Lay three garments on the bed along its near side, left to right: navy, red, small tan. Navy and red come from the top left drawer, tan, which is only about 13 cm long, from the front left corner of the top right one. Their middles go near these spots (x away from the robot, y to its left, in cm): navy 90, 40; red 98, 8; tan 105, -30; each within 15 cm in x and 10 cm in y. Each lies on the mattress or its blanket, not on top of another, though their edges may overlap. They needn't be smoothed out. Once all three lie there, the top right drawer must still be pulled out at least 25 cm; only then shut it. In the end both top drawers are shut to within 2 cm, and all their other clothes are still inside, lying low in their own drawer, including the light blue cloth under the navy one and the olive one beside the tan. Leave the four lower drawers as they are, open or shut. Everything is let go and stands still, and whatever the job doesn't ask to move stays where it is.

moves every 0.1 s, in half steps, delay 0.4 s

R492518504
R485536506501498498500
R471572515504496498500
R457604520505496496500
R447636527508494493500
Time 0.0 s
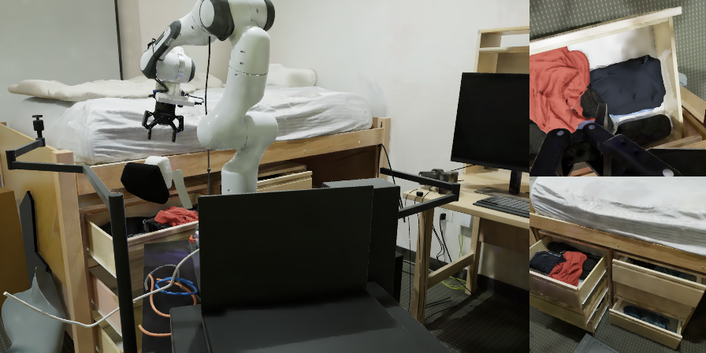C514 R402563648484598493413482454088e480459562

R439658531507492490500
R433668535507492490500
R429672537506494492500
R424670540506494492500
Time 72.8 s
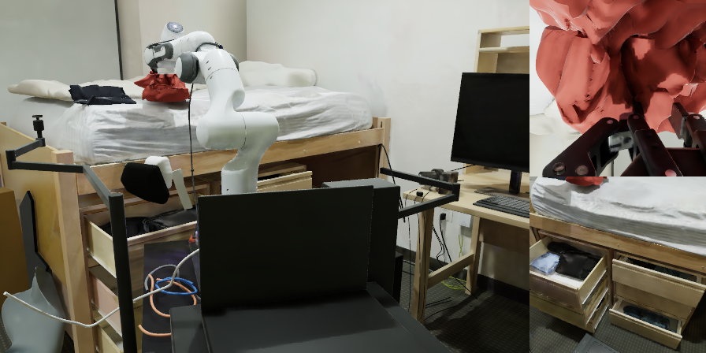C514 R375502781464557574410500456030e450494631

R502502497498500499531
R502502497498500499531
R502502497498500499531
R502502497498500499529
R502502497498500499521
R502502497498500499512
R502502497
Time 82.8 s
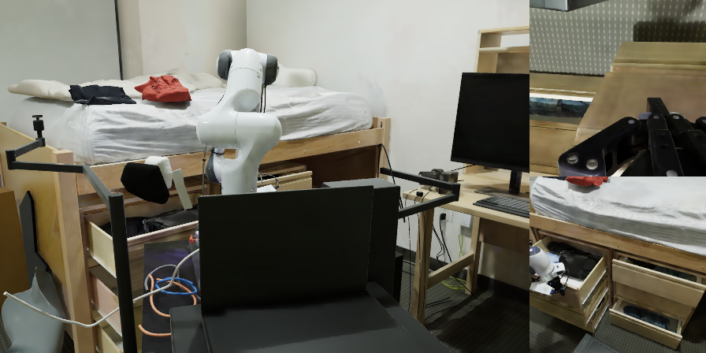C514 R481654683500598521424514437001e485493637

hold
hold
R490502510
R483502519
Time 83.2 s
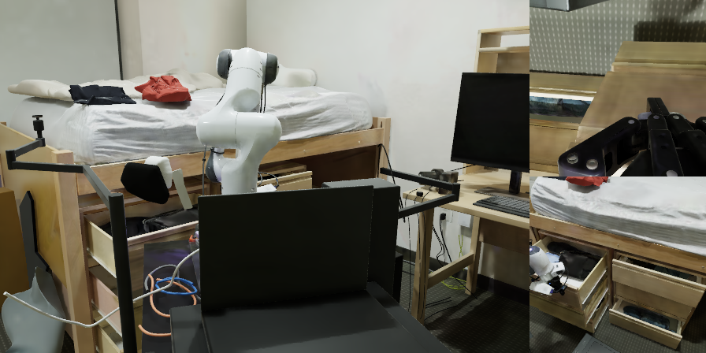C514 R481654683500598522424514437001e484492637

R474502531502500501500
R471504538
R464506550503500502500
R459508560503502502500
R441512583506504505500
R415512614511504506500
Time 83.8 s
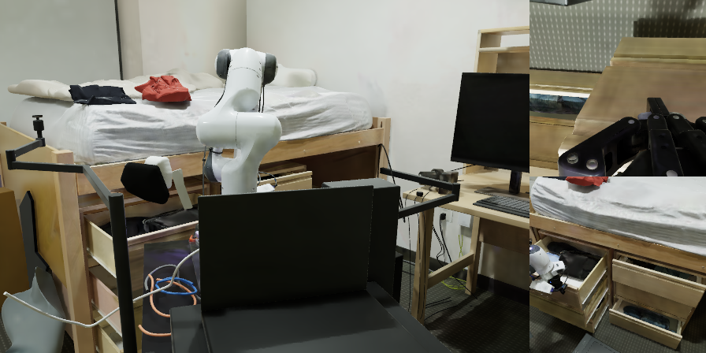C514 R479653684499597523424514437001e483492637

R392512644517504508500
R376512665520502510500
R370514673521504511500
R370514673522508514500
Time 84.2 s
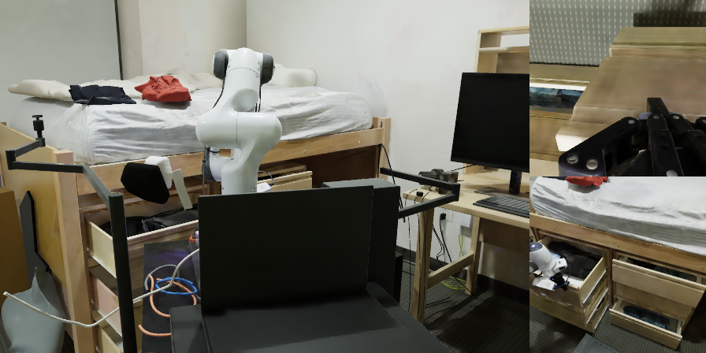C514 R474652689498597524423514437001e480493637

R373516672523512515500
R377518670524516518500
R380520667526520522500
R382522667526524525500
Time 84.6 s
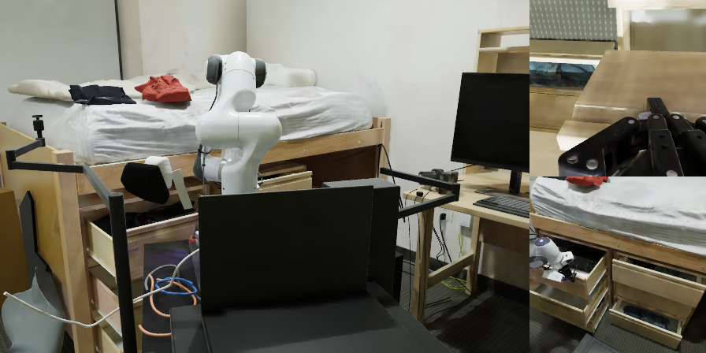C514 R460653706495595530422515439001e473498640

R387524661528526526500
R393526657528526526500
R404528645528526526500
R414528636526524525500
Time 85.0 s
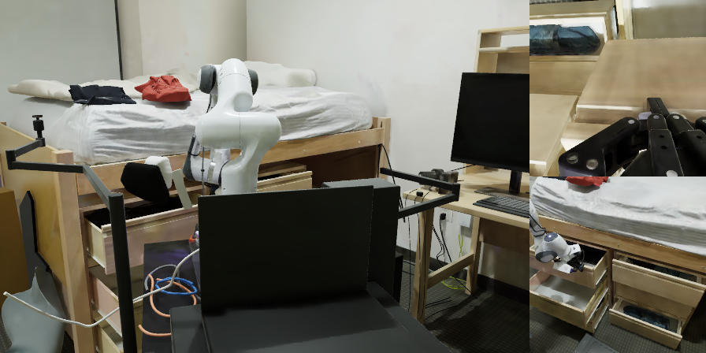C514 R443652725489591540418514445001e466507644

R427530618526522522500
R439530607524522521500
R452532589521520519500
R460532575519518517500
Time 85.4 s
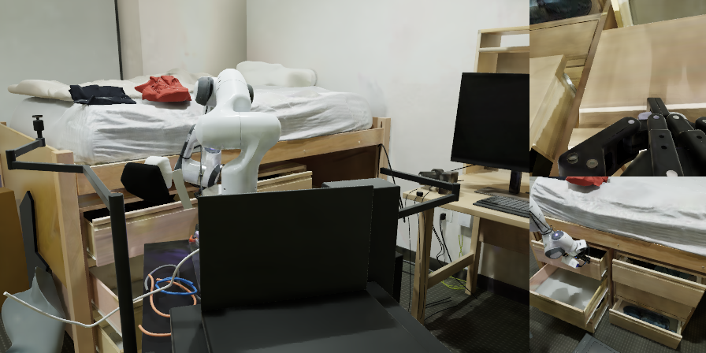C514 R428652743483585550411509455001e462518647

R471532561515514514500
R480532550513512510500
R490532536510510507500
R500532523506508505500
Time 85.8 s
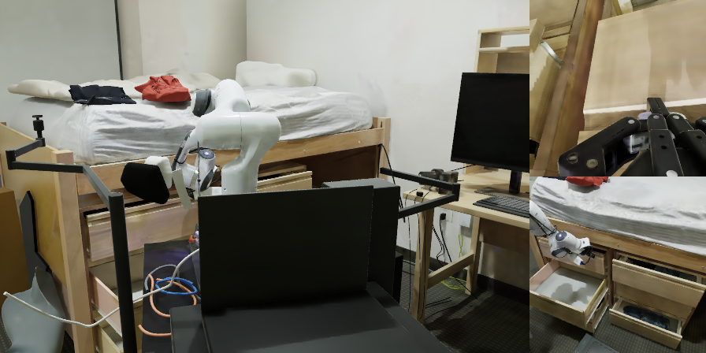C514 R418652756478577560407503462001e459529649

R505532514503506502500
R507532508502506501500
R508532506
R508532503
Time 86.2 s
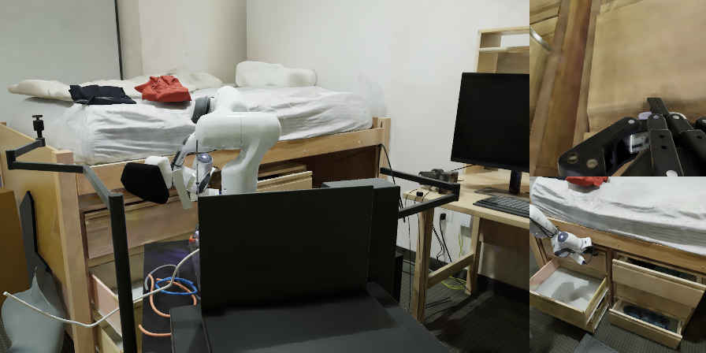C514 R414652762477573564406500466001e458536649

R508530503
R504528501
R506526499
R504524498
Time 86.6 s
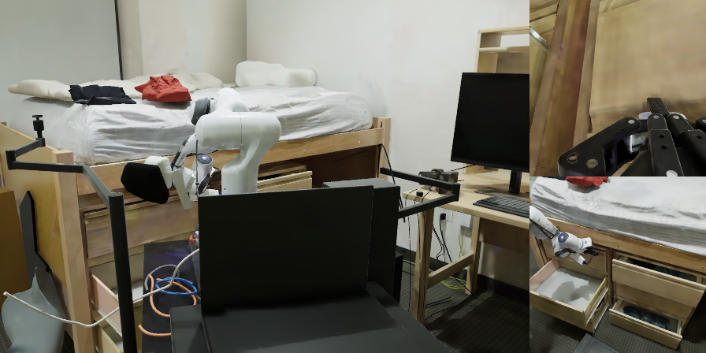C514 R414652763477572565406500467001e458538649

R501520498
R501514498
hold
R502490504
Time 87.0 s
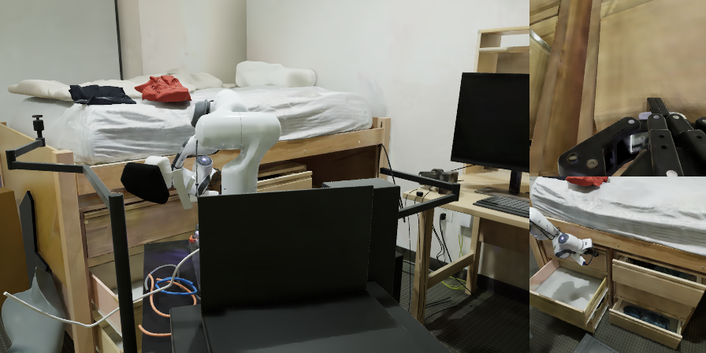C514 R414654764478572566405499468001e457540649

R503484502
R503486500
R503488500
R501488498
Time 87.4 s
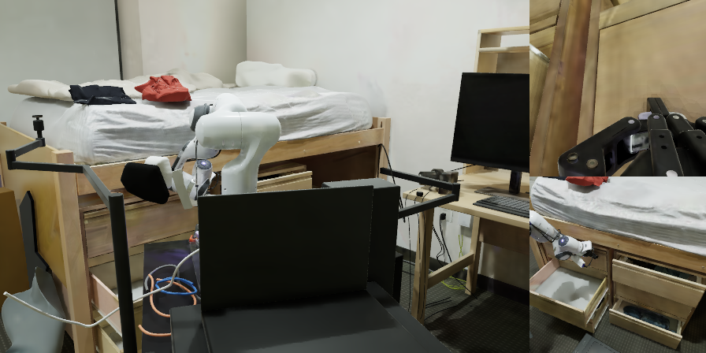C514 R414658763478572566405499469001e457544649

R501490498
R500492497
R498494496
R496494495
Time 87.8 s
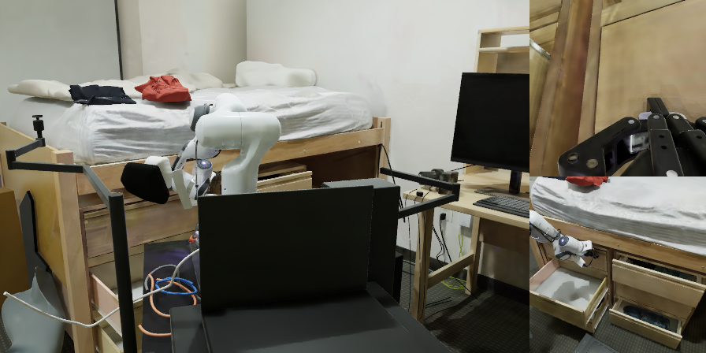C514 R415657764478572566405500469001e457544649

R496496495
R496498495
R496500495
R498504496
